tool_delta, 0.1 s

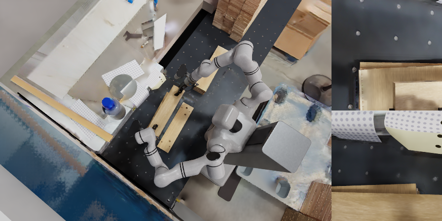R 87 1178 431, -39 92 -8, 40 24 88, 62. L -75 1176 154, 8 98 19, 48 -21 85, 62. Camera 1306, 0 97 24, 100 0 0

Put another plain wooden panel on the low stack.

R503497490502501500500 L498519492497500501500
